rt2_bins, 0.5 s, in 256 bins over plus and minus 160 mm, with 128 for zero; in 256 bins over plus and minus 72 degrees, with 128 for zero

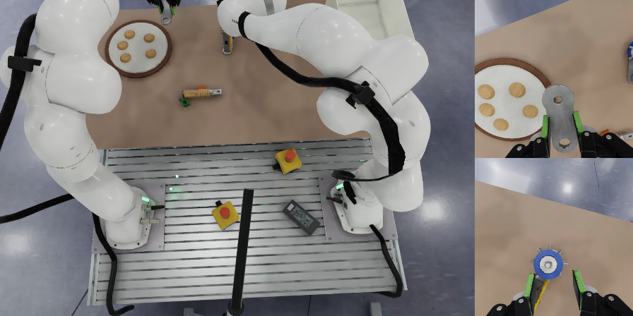R 593 -5 162, 38 18 -91, 37 -93 -3, 52. L 594 217 172, -1 -1 -100, -17 -99 1, 35. Camera -219 21 1083, 29 -1 -96, -6 -100 -1

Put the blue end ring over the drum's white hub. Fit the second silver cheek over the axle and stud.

0 112 108 127 134 120 143 138 123 81 137 128 128 128 255
